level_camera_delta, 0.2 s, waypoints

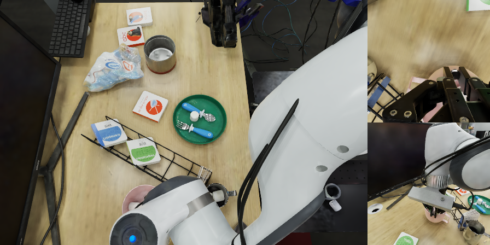R -69 742 -17, 0 100 -1, -93 -1 -36, 15. Camera 851, 0 93 37, 100 0 0

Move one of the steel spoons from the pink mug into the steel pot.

R508459489492499496485
